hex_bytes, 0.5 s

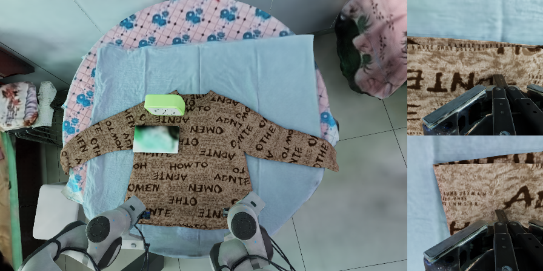R 27 1069 -93, -1 100 4, -100 -1 -2, 0. L -374 1067 -109, 1 100 3, -100 1 -1, 1. Camera 1087, -10 98 19, 99 11 0

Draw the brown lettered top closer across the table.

6F68005178117FC7FAFF36D97F851A7EE80B800FFD
